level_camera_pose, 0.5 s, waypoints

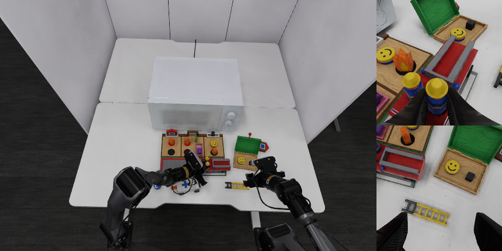R 301 880 308, -13 84 52, 97 0 25, 67. L 108 989 388, 75 50 44, 50 0 -86, 19. Camera 1073, 2 85 52, 100 -2 0
R575720327487584552597500525067 L527747347575550544550500414019

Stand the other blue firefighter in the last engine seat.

R575720327486584552597501524068 L527749347575550544550501413005
